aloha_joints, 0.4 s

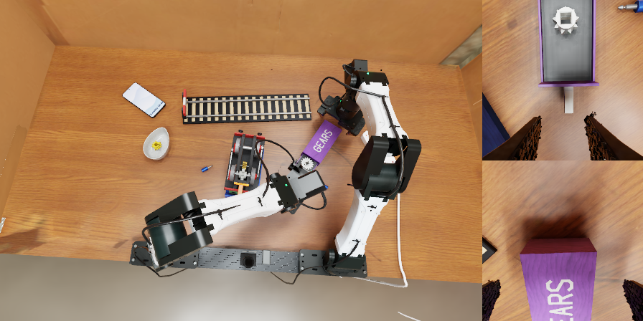R joints -2 128 109 -69 0 32, 443 -275 74, 2 -2 -100, -57 -82 0, 93. L joints -64 109 76 -41 -9 -29, 198 -104 76, 25 -18 -95, -56 -83 1, 32. Camera 28 31 901, 31 1 -95, 5 -100 1
[-1.120, 1.894, 1.319, -0.721, -0.151, -0.511, 0.34, -0.036, 2.239, 1.910, -1.204, 0.007, 0.556, 0.99]

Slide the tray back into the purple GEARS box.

[-1.144, 1.924, 1.294, -0.669, -0.169, -0.549, 0.36, -0.027, 2.233, 1.839, -1.135, 0.011, 0.532, 1.00]
